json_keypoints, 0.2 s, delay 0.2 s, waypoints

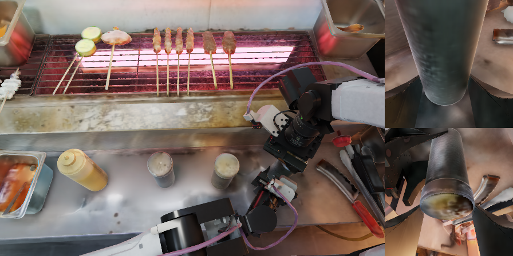R 255 -268 149, 0 -5 -100, 78 -62 3, 61. L 254 -259 26, 81 -59 1, -59 -81 0, 57. Camera 59 9 708, 46 -2 -89, -2 -100 1
{"right": {"points": [255.8, -262.7, 268.6, 223.6, -242.7, 147.7, 287.3, -293.5, 149.8]}, "left": {"points": [156.8, -188.3, 24.9, 231.0, -290.2, 25.7, 276.4, -228.2, 25.5]}}

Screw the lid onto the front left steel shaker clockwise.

{"right": {"points": [260.0, -262.3, 271.0, 219.9, -236.1, 150.5, 299.7, -293.4, 151.5]}, "left": {"points": [157.1, -188.1, 24.9, 234.8, -285.0, 25.6, 272.8, -233.3, 25.6]}}
